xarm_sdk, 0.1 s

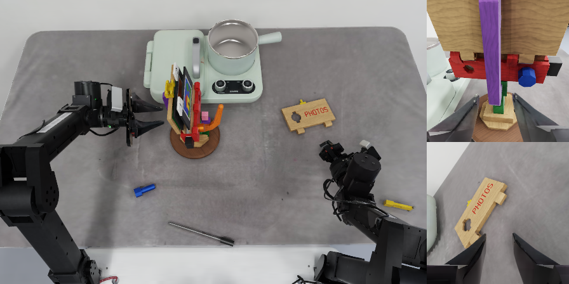R 346 -359 53, 86 -2 -51, -40 -65 -65, 29. L 404 130 141, 11 -98 -18, -99 -12 0, 36. Camera -12 -12 873, 42 -1 -91, -1 -100 0
right.set_servo_cartesian([346.5, -358.6, 53.1, -128.0, -34.7, -67.4])
right.set_gripper_position(272)
left.set_servo_cartesian([403.8, 129.8, 141.1, -180.0, -79.5, -83.4])
left.set_gripper_position(335)

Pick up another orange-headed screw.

right.set_servo_cartesian([313.8, -405.1, 47.0, -145.2, -52.0, -58.5])
right.set_gripper_position(270)
left.set_gripper_position(334)
